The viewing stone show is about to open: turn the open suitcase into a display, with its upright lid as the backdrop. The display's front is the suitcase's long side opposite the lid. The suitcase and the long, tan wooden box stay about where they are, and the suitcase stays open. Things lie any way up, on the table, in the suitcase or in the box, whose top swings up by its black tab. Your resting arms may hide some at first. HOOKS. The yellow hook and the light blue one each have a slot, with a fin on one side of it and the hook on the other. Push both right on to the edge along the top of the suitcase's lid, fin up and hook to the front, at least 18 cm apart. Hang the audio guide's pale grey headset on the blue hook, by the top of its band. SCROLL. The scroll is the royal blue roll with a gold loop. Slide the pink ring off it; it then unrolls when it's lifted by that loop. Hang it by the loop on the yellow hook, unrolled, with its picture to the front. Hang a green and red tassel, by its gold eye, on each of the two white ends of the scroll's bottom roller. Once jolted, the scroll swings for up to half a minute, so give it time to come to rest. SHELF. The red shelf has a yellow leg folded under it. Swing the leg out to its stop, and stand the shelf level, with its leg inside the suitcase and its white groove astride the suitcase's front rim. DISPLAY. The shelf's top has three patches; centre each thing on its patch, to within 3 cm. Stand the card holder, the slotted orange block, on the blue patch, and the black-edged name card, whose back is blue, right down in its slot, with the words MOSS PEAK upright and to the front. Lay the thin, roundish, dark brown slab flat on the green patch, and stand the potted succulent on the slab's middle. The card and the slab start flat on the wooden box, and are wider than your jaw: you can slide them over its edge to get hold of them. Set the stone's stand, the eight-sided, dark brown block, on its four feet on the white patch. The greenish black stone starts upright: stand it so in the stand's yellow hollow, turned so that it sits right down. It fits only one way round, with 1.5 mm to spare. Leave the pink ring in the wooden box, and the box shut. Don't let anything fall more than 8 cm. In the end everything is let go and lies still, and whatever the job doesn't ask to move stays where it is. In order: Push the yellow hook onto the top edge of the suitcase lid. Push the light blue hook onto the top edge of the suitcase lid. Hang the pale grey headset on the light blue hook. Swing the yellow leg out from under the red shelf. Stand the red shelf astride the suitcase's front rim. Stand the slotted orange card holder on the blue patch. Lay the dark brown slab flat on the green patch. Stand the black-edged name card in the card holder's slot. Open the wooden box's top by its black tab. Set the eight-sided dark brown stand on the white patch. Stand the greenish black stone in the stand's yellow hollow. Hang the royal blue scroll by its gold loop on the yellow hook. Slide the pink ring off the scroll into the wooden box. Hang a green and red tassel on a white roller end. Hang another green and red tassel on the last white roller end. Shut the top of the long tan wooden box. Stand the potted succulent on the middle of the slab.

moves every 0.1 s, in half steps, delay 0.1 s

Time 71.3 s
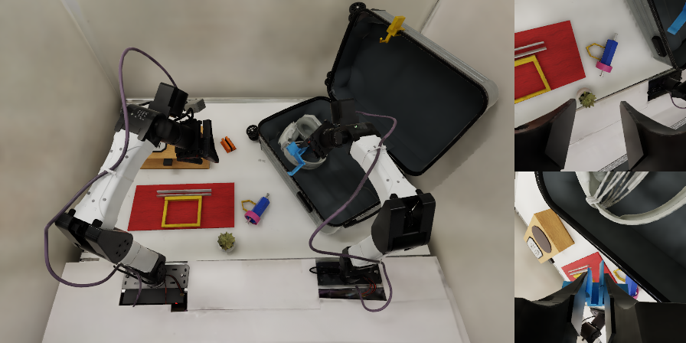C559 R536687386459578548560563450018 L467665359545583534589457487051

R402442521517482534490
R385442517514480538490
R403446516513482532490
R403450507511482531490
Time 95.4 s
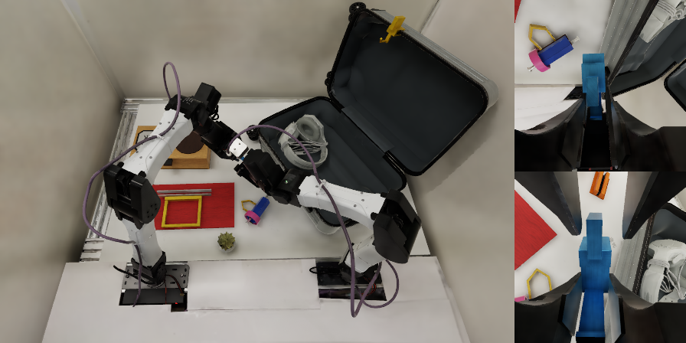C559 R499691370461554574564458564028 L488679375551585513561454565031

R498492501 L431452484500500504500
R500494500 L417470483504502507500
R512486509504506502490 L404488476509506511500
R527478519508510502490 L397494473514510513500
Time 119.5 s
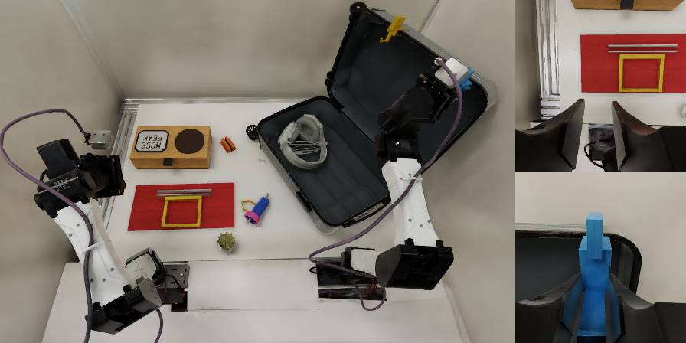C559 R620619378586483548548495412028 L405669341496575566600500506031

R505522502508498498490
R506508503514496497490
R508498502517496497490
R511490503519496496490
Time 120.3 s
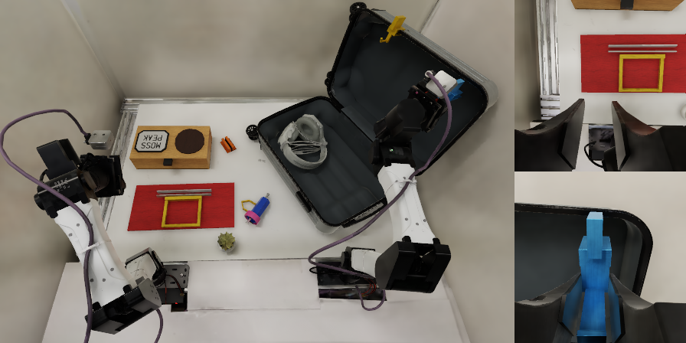C559 R621626379585482549549495413028 L405669341496575566600500506031

R515488506512498500490
R510488506512498500490
R508490507509498500490
R507490505509498500490
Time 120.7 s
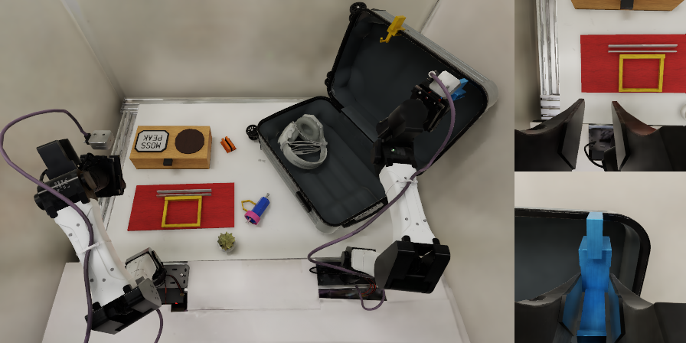C559 R622626379585482549549495413028 L405669341496575566600500506031

R507490505509498500490
R507490505509500500490
R507490505509500500490
R503494505507500501490
R501498506
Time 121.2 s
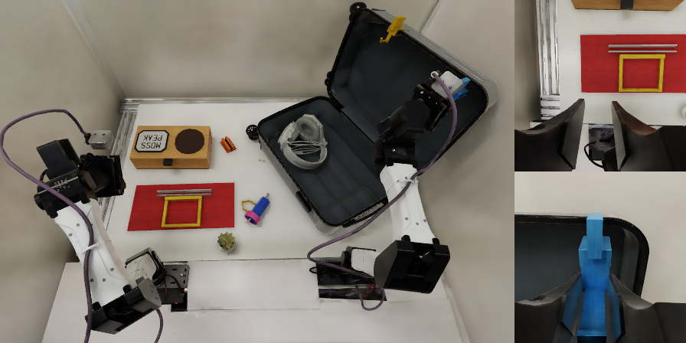C559 R623625379585480548549499413028 L405669341496575566600500506031

R500500504
hold
hold
hold
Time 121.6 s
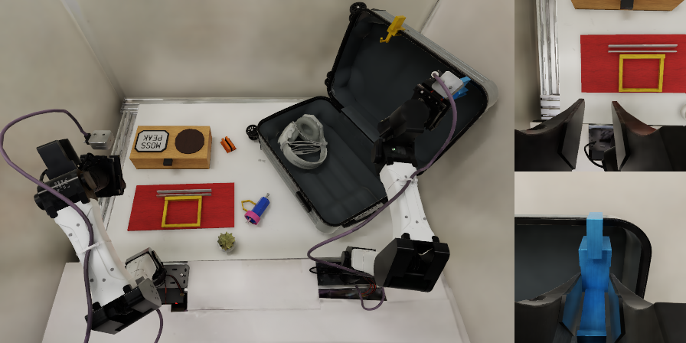C559 R623625380585480548549499413028 L405669341496575566600500506031

R500494500
R500490500
R503484501
R502476499
R502474499
R501472497
R501474497
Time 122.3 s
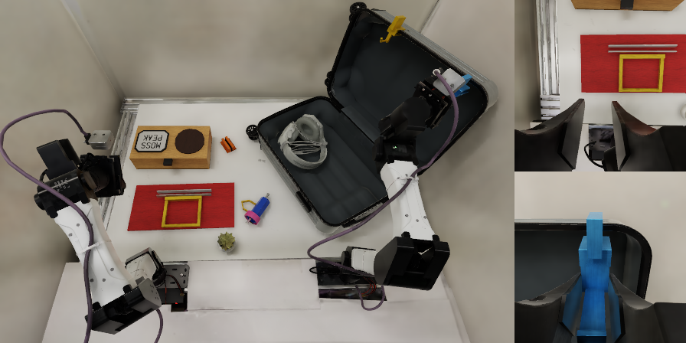C559 R623623380585479548549500413028 L405669341496575566600500506031

R502480499
R502478499
R502480499
R502482499
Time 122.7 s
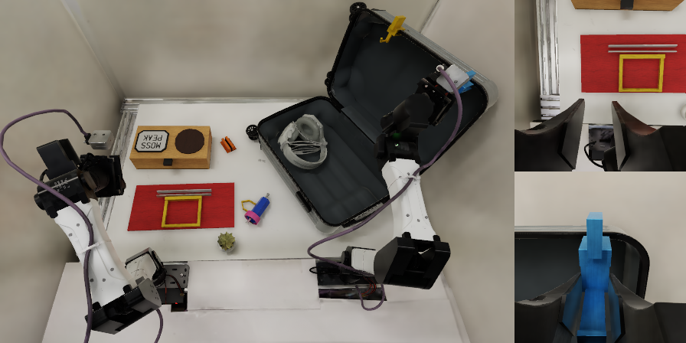C559 R623620380585479548549501413028 L405669341496575566600500506031

R502480499
R502478499
R502476499
R501470497
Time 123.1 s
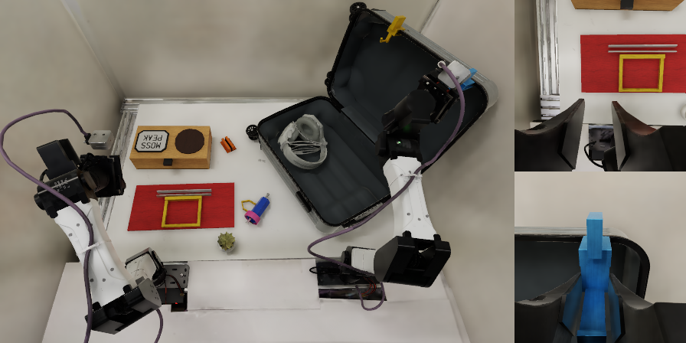C559 R624620381585480548549498413028 L405669341496575566600500506031

R502464495
R501462493
R500500500500500500490
R500500500500500500490
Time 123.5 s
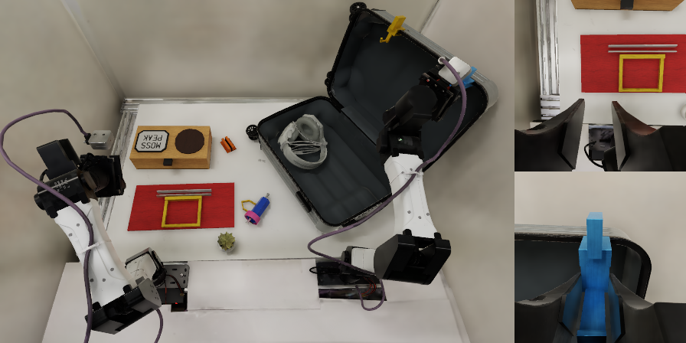C559 R624619382586482549549496413028 L405669341496575566600500506031

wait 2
R503498501
R506498503
R513496507
R517494509
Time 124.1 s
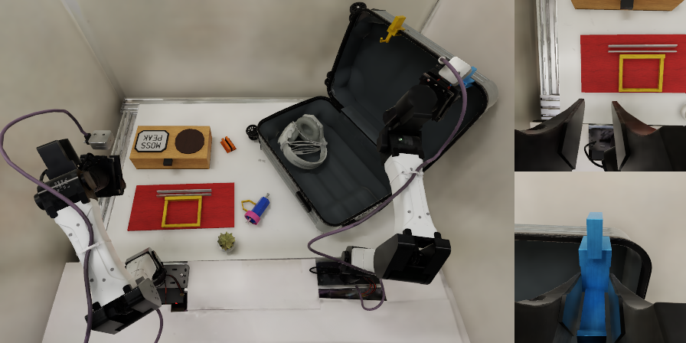C559 R625620382586482549549496413028 L405669341496575566600500506031

R518492511
R518488511
R519488512
R520488511
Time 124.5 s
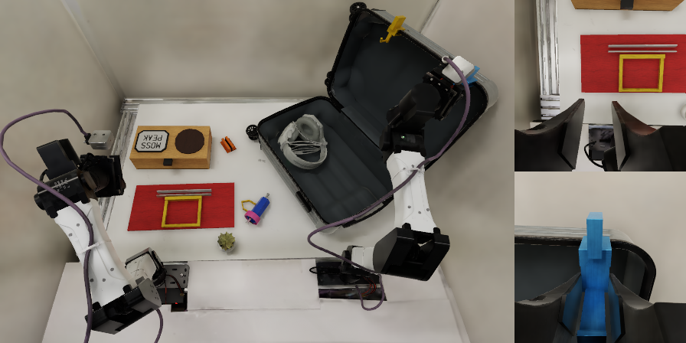C559 R628621384586482548548496413028 L405669341496575566600500506031

R519488510
R516488507
R512486505
R513486507
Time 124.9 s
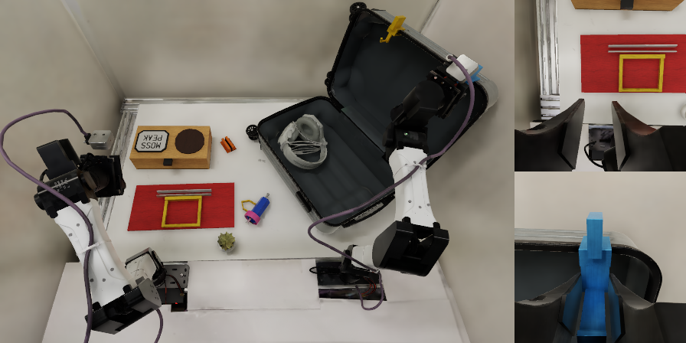C559 R631621386586482548549496413028 L405669341496575566600500506031

R516488507
R519488510
R518488508
R517488509
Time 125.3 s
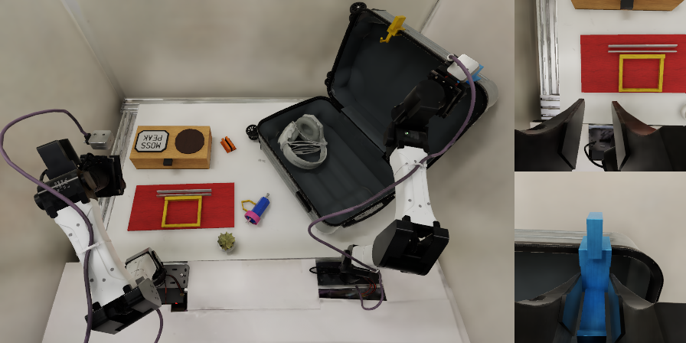C559 R631621386586483548549496413028 L405669341496575566600500506031

R517488506
R517488506
R517488506
R516488505
R515488506
R516488505
R506488503
R497486499
R486486492
R475484484
R464484477
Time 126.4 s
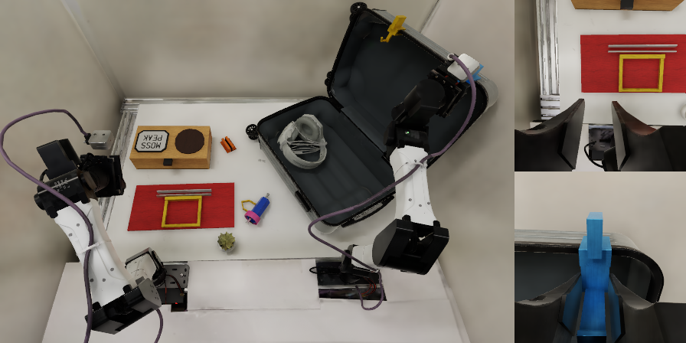C559 R631621387586483548548496413028 L405669341496575566600500506031

R457482469
R462482469
R467482461
R474484462
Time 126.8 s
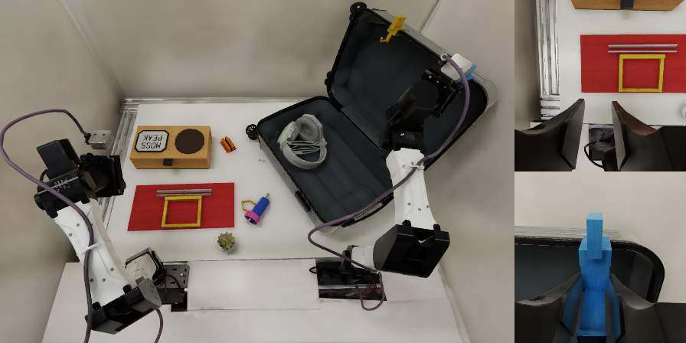C559 R626620386585483550550497414028 L405669341496575566600500506031

R472486463
R477486467
R481488470
R482490469
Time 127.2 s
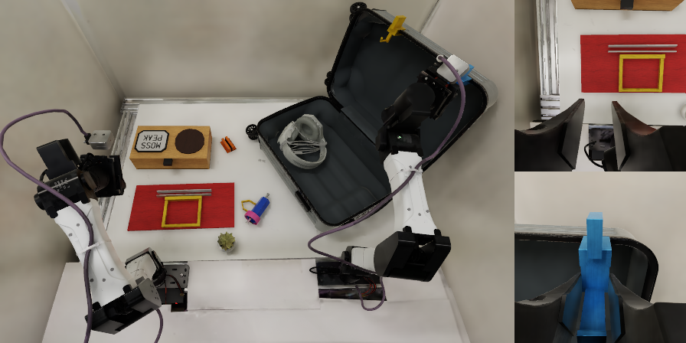C559 R623620384585483550550497413028 L405669341496575566600500506031

R480490468
R477490467
R481490470
R485494474
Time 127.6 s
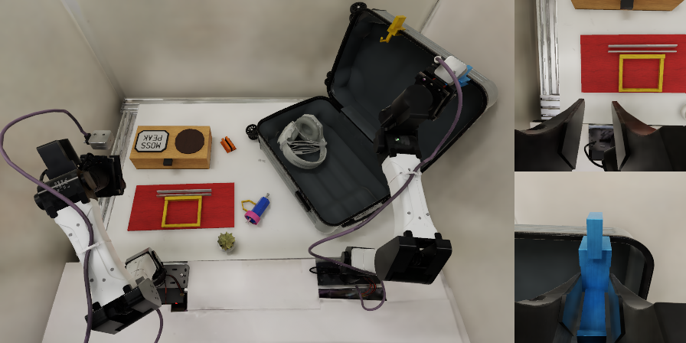C559 R620618382585481550550498413028 L405669341496575566600500506031

R490498478
R494500481
R493502483
R493500483
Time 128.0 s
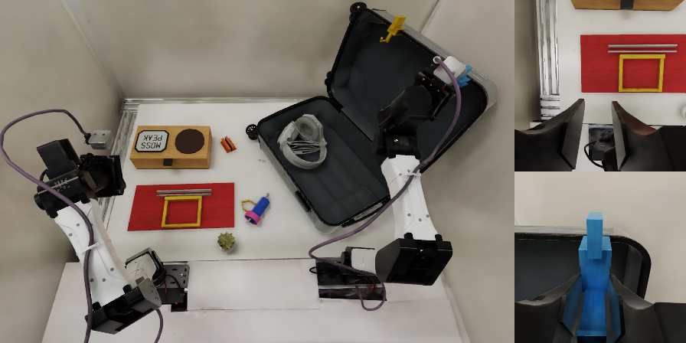C559 R620618381585481549549498413028 L405669341496575566600500506031

R493500483
R494500485
R499498489
R502502495
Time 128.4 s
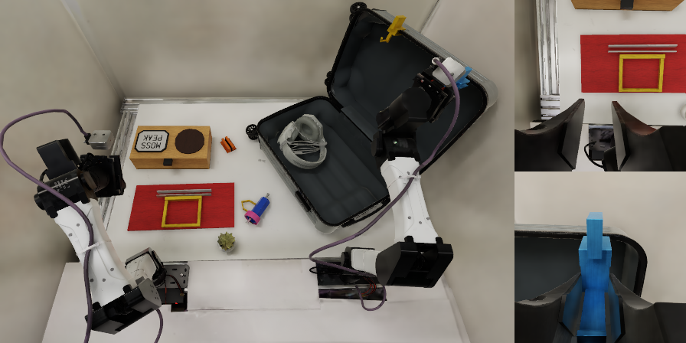C559 R619617379586481548549497413028 L405669341496575566600500506031

R501504502
R500504504
R500504504
R500504504
R500504504
R500504504
R500504504
R500504504
R500504504
R499504503
R499504503
R499504503
R499504503
R499504503
R499504503
R499502503
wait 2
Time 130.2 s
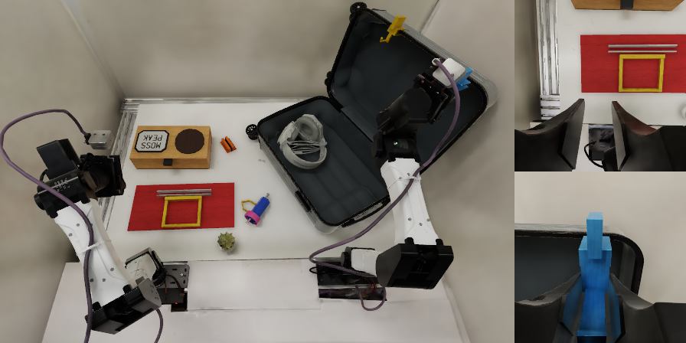C559 R619618379586482548548496412028 L405669341496575566600500506031

hold
R503510501
R506518499504500500490
R509526500
R511516499511498499490
R509500495515498498490
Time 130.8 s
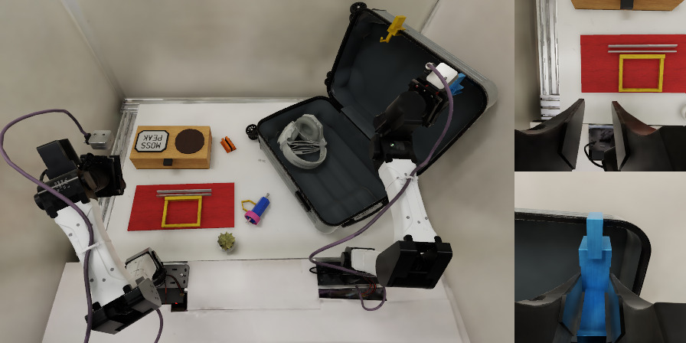C559 R619625381585484550549491413028 L405669341496575566600500506031

R511488491520500498490
R515482489520500498490
R520478491520500498490
R522478494518500499490
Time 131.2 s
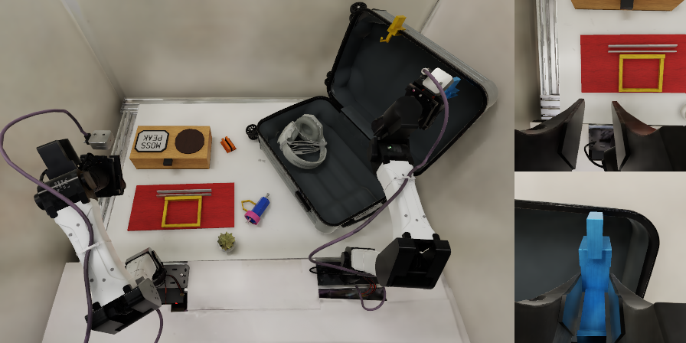C559 R620627381585483550549493413028 L405669341496575566600500506031

R517478493516500500490
R510480494514500501490
R506482494513500499490
R508482493512500500490
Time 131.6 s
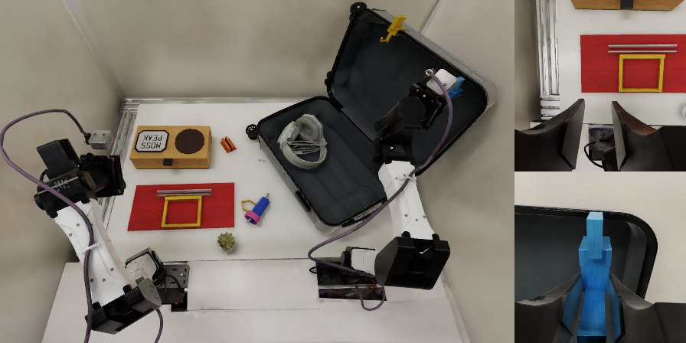C559 R621626381585482550550495413028 L405669341496575566600500506031

R508482493512502500490
R508484493512502500490
R508484493511502499490
R504486495509500500490
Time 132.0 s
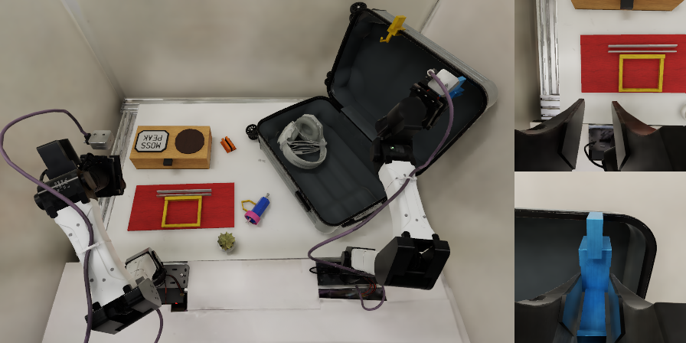C559 R622625381585481549549497413028 L405669341496575566600500506031

R502490496
R499496498
hold
R499494498
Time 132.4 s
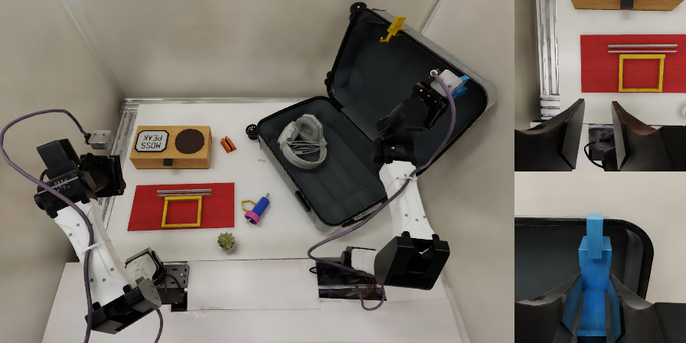C559 R623624381585479549550499413028 L405669341496575566600500506031

R499490498
R502484499
R502478499
R502476499
R502472499
R501472502
R501478502
R502480503
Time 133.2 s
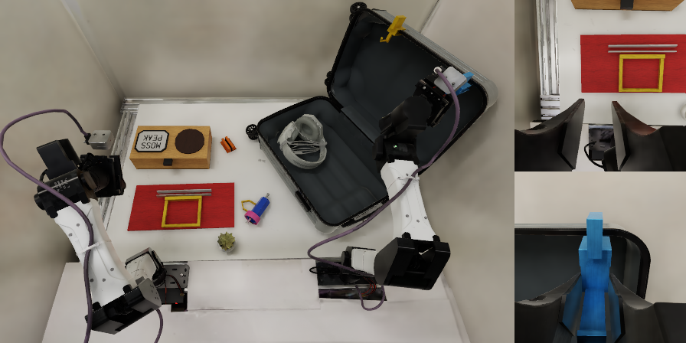C559 R623621380585478548550501413028 L405669341496575566600500506031

R503482505494500501490
R503482505494500501490
R503480505
R502478503
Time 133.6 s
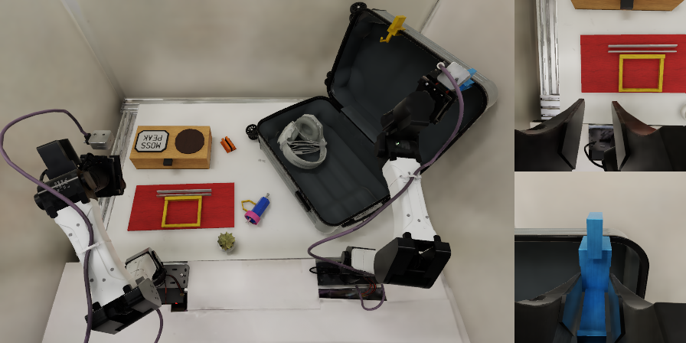C559 R623619381585479548549500413028 L405669341496575566600500506031

R501476502
R501470502
R500500500500500500490
hold
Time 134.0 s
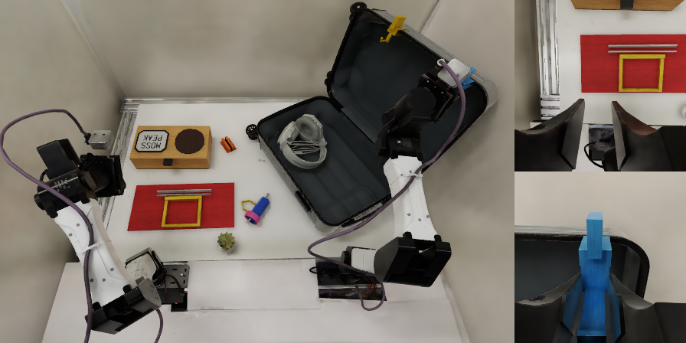C559 R623619381585481549549497413028 L405669341496575566600500506031

hold
hold
R504498502
R507496505
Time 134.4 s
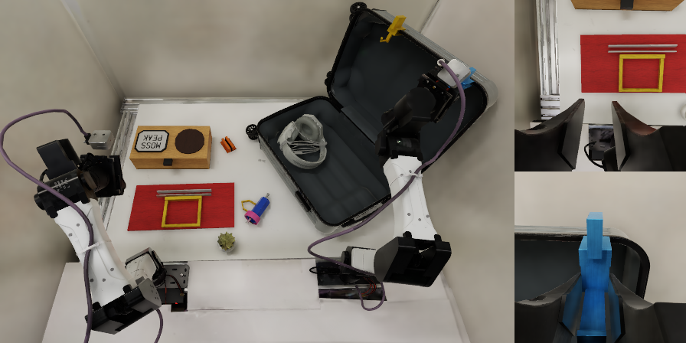C559 R623619381585481549549498413028 L405669341496575566600500506031

R514496508
R520494511
R525494516
R526490517
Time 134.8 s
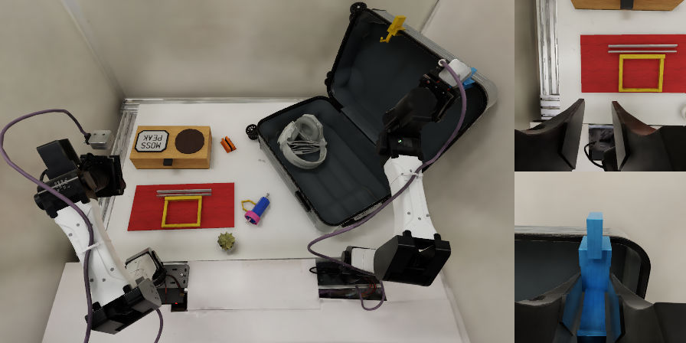C559 R626620382586481548549497413028 L405669341496575566600500506031

R520486519
R520488519
R522488518
R518486515
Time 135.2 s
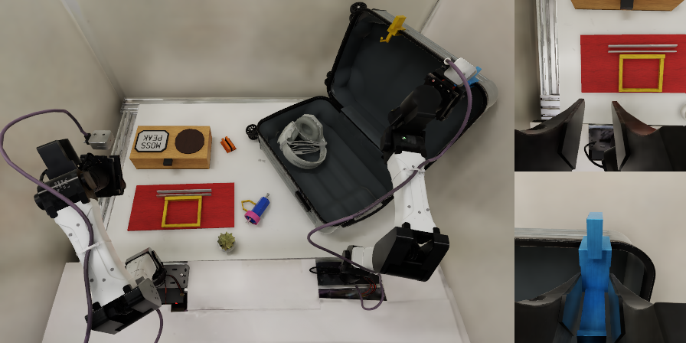C559 R629621384585481549549497413028 L405669341496575566600500506031

R517486513
R520486514
R520486514
R522486515
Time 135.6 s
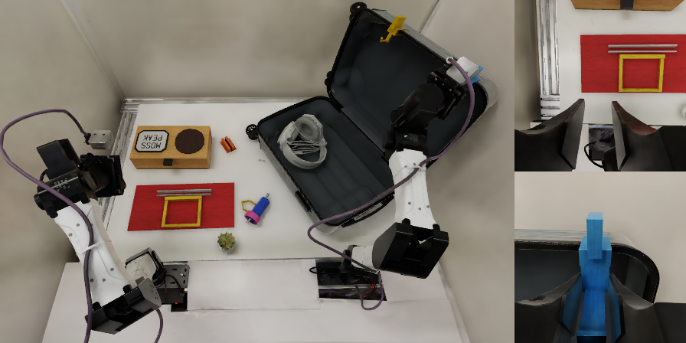C559 R631621385585481549549497413028 L405669341496575566600500506031

R519486512
R516486512
R513486511
R513484511
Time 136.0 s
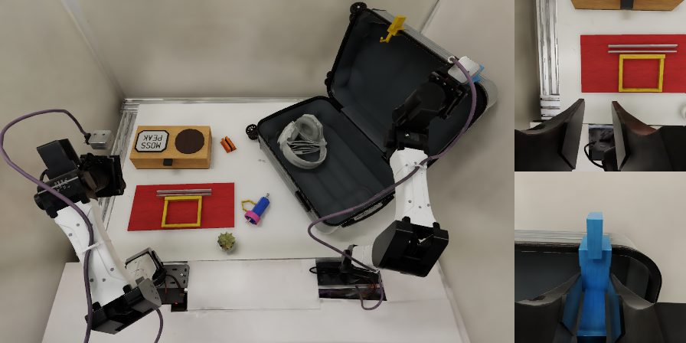C559 R631621386585482549549498413028 L405669341496575566600500506031

R515484510
R514484508
R512486509
R512486509
R512484509
R507490508
R501492506502498499490
R501494506502498499522
R501494506502498499522
R501494506502498499521
R503498505
R502502503
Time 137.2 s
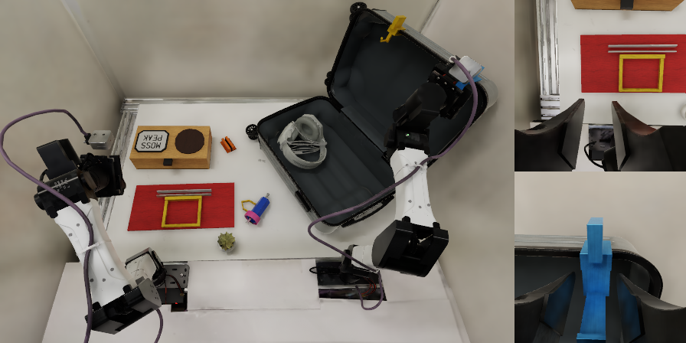C559 R631620386584480550551499414049 L405669341496575566600500506031

R502504503
R502504503
R494504497
R482504489
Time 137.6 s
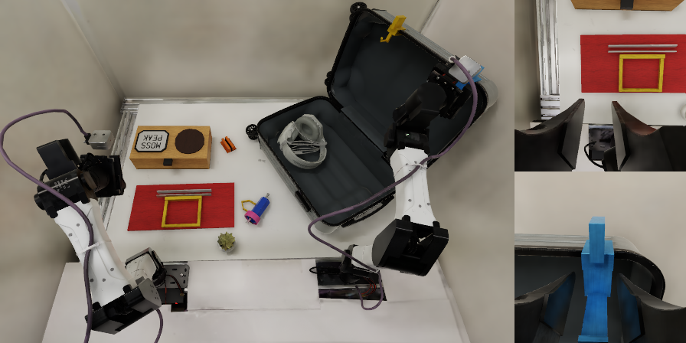C559 R631621387584480550551499414049 L405669341496575566600500506031

R467504478
R456508467
R459508468
R463508463
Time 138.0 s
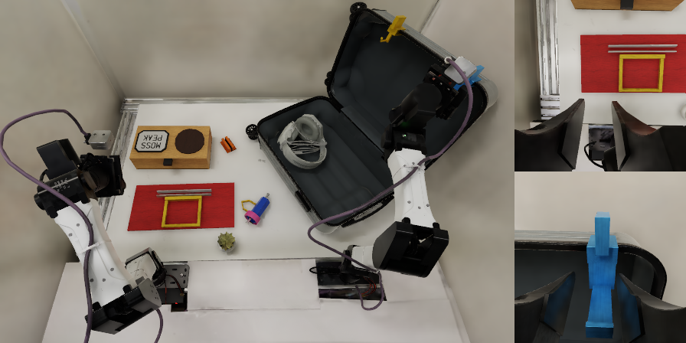C559 R627621386584481551552499414049 L405669341496575566600500506031

R471506466497506499500
R468510468496504500500
R470510471495504498500
R474510471495504498500
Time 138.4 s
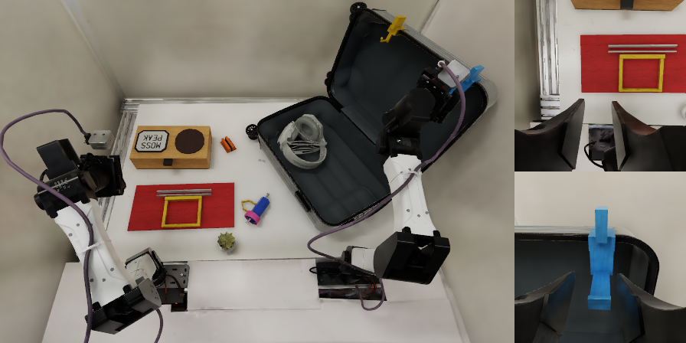C559 R623621383584480550551500414049 L405669341496575566600500506031

R478510473495504498500
R479510475495504498500
R477510476
R480512477
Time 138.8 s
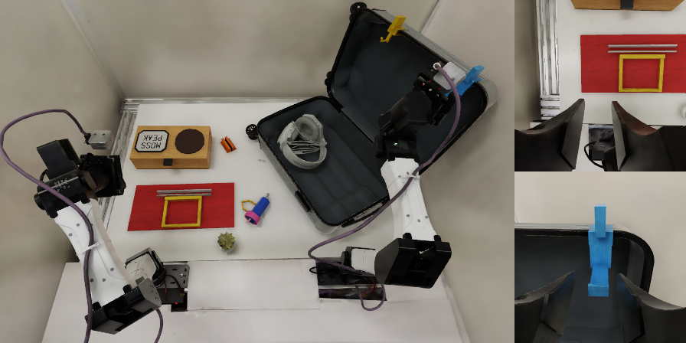C559 R620620381584480550551500414049 L405669341496575566600500506031

R484512479
R490512483
R492510486
R493512488
